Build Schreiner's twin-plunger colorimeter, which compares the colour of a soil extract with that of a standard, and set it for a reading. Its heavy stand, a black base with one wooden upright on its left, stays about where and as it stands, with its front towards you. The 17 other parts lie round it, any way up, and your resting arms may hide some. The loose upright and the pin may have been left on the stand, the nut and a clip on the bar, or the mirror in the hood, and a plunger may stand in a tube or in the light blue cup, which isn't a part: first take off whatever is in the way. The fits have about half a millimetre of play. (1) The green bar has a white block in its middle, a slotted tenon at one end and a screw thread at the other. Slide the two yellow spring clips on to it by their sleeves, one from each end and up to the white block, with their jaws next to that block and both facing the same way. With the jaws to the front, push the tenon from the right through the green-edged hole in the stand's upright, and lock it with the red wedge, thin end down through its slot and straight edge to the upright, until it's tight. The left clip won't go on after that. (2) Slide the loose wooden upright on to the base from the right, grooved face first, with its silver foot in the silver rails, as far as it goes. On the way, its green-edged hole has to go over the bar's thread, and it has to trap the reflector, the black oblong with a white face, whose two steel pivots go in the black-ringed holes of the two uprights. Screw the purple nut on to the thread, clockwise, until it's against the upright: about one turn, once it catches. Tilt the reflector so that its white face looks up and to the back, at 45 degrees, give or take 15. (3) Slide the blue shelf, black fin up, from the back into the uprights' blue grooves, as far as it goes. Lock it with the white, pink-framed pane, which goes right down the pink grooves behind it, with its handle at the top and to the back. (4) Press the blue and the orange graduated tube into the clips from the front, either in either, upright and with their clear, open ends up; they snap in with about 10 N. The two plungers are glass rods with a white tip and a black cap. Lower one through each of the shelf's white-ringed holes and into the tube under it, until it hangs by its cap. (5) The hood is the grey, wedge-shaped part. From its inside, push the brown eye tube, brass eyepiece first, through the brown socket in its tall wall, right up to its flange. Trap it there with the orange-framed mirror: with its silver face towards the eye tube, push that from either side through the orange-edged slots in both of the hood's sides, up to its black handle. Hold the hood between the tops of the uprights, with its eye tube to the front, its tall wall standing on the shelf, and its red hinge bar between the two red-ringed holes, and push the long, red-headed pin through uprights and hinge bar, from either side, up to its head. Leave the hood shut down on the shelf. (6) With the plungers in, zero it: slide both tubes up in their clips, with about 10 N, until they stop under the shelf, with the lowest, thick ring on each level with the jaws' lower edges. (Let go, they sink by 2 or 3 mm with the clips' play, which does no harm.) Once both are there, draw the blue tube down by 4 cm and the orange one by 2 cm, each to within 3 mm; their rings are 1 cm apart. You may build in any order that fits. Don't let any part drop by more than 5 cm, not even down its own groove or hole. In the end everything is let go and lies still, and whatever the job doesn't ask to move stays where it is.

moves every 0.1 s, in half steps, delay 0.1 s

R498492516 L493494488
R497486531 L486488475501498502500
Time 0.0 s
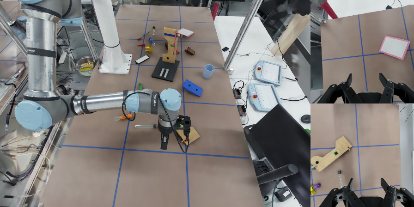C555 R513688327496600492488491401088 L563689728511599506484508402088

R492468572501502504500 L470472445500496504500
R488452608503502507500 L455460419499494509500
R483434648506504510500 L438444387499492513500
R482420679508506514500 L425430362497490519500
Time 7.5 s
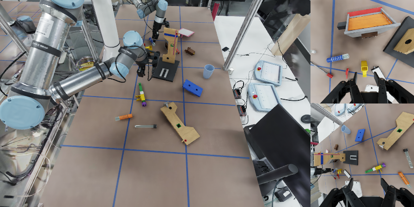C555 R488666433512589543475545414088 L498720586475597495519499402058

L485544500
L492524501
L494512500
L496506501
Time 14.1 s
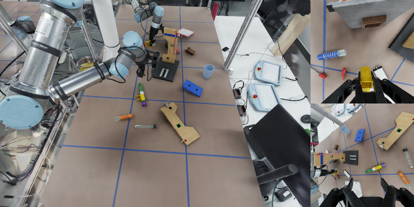C555 R488666433512589543475545414088 L491729585475597494521500402033

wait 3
L493506498500510500490
L490510495500520500490
L483514496500542500490
L478518494500562500490
L479518495500572500490
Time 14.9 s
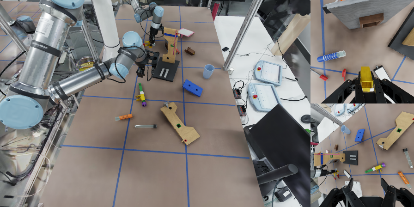C555 R488666433512589543475545414088 L491729585475597496514500401033

L481518495500578500490
L481516497500578500490
L483516496500576500490
L481516497501574502490
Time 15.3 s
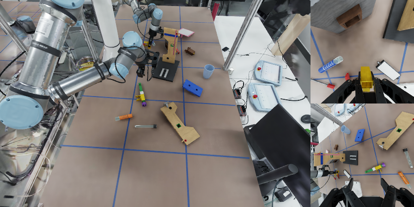C555 R488666433512589543475545414088 L488731584475597504483500402033

L481518495503572501490
L481518495503562501490
L481518495502552499490
L483514496500536500490
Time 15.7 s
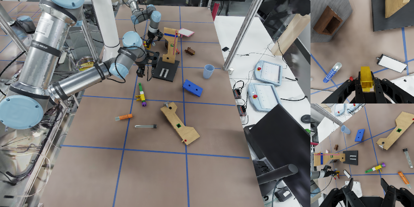C555 R488666433512589543475545414088 L487733584477597512455500411033

L488510496500522500490
L492506497500512500490
L495504498500506500490
L497502497
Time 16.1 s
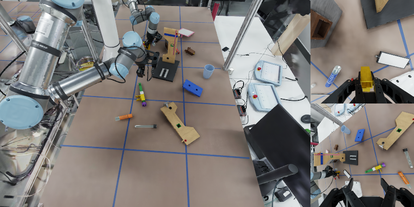C555 R488666433512589543475545414088 L485734584479597514445500417033

L497502499
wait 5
L500506500
L500514500
L500520500
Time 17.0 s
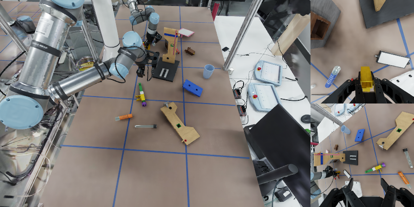C555 R488666433512589543475545414088 L485735584479597515444500417033

L500526500
L500530500
L500532500
L501534502
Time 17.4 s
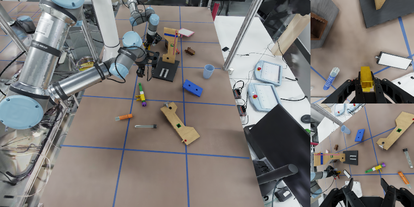C555 R488666433512589543475545414088 L485738583479597514444500417033

L501532502
L501528502
L501526502
L501518502
